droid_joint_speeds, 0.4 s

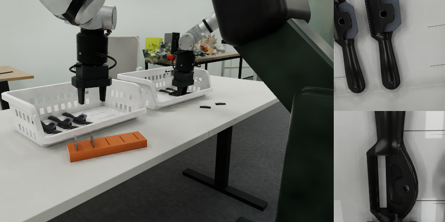R joints -57 -48 68 -63 -64 49 -55, 384 -278 20, 10 0 -99, 0 -100 0, 20. L joints -35 48 -36 -104 38 82 50, 317 233 106, 11 3 -99, -10 -99 -4, 58. Camera -387 640 307, 66 -69 -30, -73 -69 0

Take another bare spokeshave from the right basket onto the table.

[-0.02, -0.16, -0.01, -0.28, 0.02, 0.10, 0.13, 1.00, 0.00, 0.00, 0.00, 0.00, 0.00, 0.00, 0.00, 0.35]
